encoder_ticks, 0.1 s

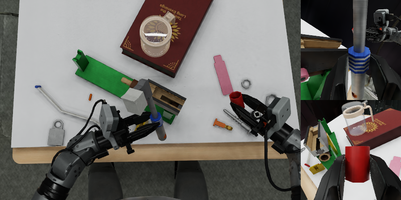R joints 13 -53 -2 5 57 2 51, 257 -221 177, 69 70 -21, 65 -72 -26, 28. L joints -2 32 -25 -18 -48 17 -36, 220 -21 191, 33 -94 4, -83 -27 49, 25. Camera 125 -11 952, 18 -1 -98, -4 -100 0
2195,1442,2028,2101,2693,2075,2633,28,2028,2407,1767,1849,1503,2245,1638,25

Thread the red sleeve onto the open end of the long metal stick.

2194,1440,2024,2100,2698,2073,2633,0,2028,2407,1767,1849,1503,2245,1638,0
